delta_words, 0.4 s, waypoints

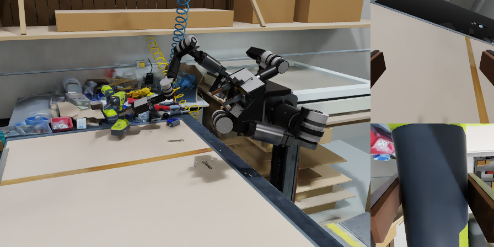R -363 621 1873, -94 32 -14, 15 -1 -99, 43. L 133 369 1296, -87 36 -33, -44 -30 85, 74. Camera 757, 0 34 94, 100 0 0

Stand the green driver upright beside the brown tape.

R right 90 down 1 near 128 ccw 20 tipleft 1 close 43
